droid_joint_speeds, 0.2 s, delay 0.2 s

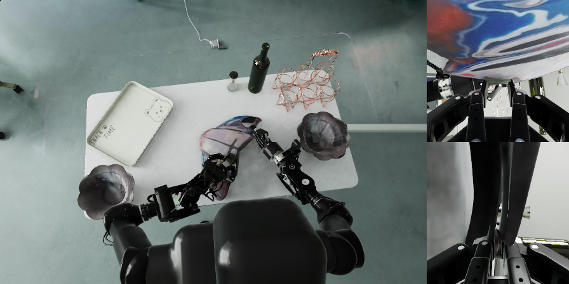R joints 17 -10 47 56 -54 6 22, 479 -148 66, 86 46 -20, 19 6 98, 10. L joints -30 14 -18 -104 131 -22 28, 337 -36 113, 58 -63 -52, 76 65 7, 33. Camera 74 49 1166, 31 -1 -95, -8 -100 -1

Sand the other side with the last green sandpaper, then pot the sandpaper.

[-0.01, 0.00, 0.00, -0.01, 0.00, 0.00, 0.01, 1.00, 0.00, -0.02, 0.02, -0.02, 0.06, -0.07, 0.11, 1.00]
